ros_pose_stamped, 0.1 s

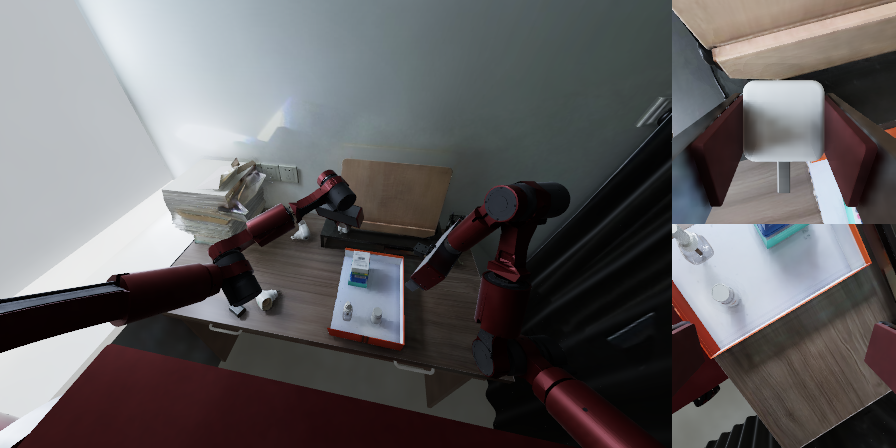R 483 -141 214, 21 19 -96, 84 -53 8, 92. L 731 98 120, 40 -11 -91, -27 -96 0, 38. Base. Head 10 42. Camera 94 11 704, 73 13 -67, 18 -98 0
right_pose: {position: {x: 0.4827, y: -0.1411, z: 0.2137}, orientation: {x: -0.863, y: -0.484, z: -0.139, w: 0.032}}
right_gripper: {position: 0.0916}
left_pose: {position: {x: 0.7306, y: 0.0978, z: 0.1196}, orientation: {x: 0.968, y: -0.132, z: 0.210, w: 0.029}}
left_gripper: {position: 0.0380}
base: {forward: 0.0000, left: 0.0000, turn_left: 0.000}
head: {pan: 0.176, tilt: 0.732}

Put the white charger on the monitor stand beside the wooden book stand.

right_pose: {position: {x: 0.4827, y: -0.1414, z: 0.2139}, orientation: {x: -0.864, y: -0.483, z: -0.139, w: 0.032}}
right_gripper: {position: 0.0920}
left_pose: {position: {x: 0.7320, y: 0.0987, z: 0.1177}, orientation: {x: 0.968, y: -0.131, z: 0.211, w: 0.028}}
left_gripper: {position: 0.0321}
head: {pan: 0.175, tilt: 0.731}
